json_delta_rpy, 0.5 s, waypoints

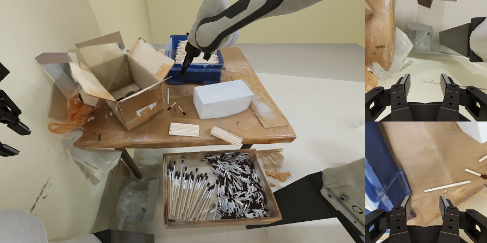R 654 -10 145, 21 32 -92, -89 46 -4, 42. L 246 471 287, 0 0 -100, -100 6 0, 46. Camera -5 150 561, 61 -15 -78, -23 -97 0

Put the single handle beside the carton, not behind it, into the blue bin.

{"right": {"position": {"x": -11.9, "y": 24.4, "z": -5.2}, "rotation": {"roll": 5.2, "pitch": 0.6, "yaw": -2.6}}, "left": {"position": {"x": 0.0, "y": 0.2, "z": -0.3}, "rotation": {"roll": 0.1, "pitch": 0.0, "yaw": 0.0}}}
